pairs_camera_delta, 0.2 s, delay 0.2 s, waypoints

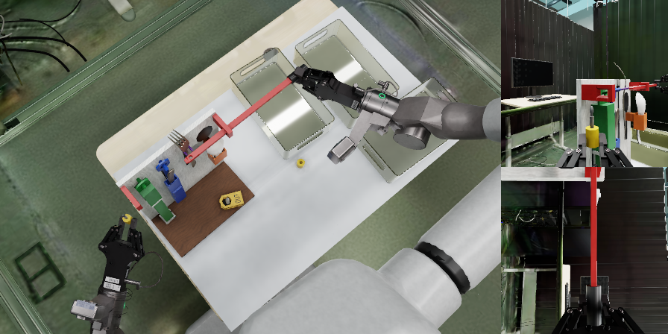R 101 -190 1012, -90 -41 14, -1 -31 -95, 18. L -246 111 976, 23 -97 -6, 97 24 -9, 15. Camera 1206, 0 -31 -95

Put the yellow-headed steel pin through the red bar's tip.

R: position x=-42 y=+33 z=-12 rotation rx=+0.1 ry=-0.5 rz=-0.3 grip=-18 | L: position x=+0 y=+1 z=+0 rotation rx=+0.0 ry=+0.2 rz=+0.0 grip=-15
